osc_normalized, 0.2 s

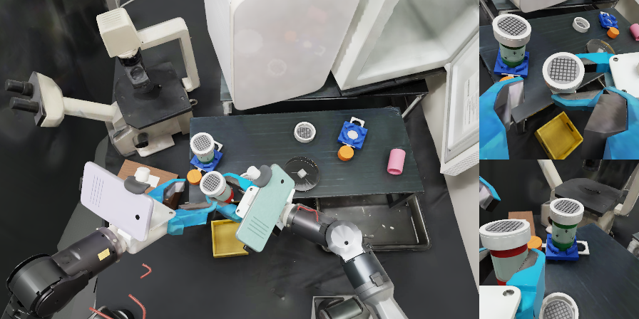R 281 -7 223, 54 74 -40, 83 -55 11, 44. L 255 40 277, 57 -61 -55, -55 -78 30, 72. Camera 57 -44 910, 40 -2 -92, -5 -100 0

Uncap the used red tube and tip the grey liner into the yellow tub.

[0.000, 0.000, 0.000, 0.000, 0.000, 0.000, 1.00, 0.003, 0.002, 0.004, 0.000, 0.000, 0.000, -0.19]
